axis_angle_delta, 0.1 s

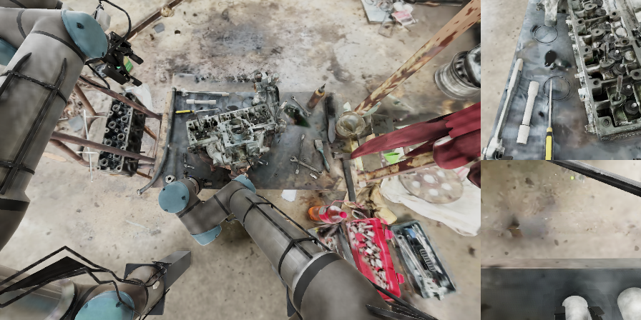R 406 131 30, 34 0 -94, 0 100 0, 19. L 710 297 306, 7 -48 -88, -99 -13 0, 87. Camera 256 -36 792, 31 -1 -95, 2 -100 2

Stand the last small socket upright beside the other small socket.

right position: -0.1 -0.1 -0.5; rotation: -0.31 0.69 -0.66 0.2; gripper: 3.3
left position: 0.0 0.0 0.0; rotation: -0.10 -0.99 0.05 0.1; gripper: 8.8
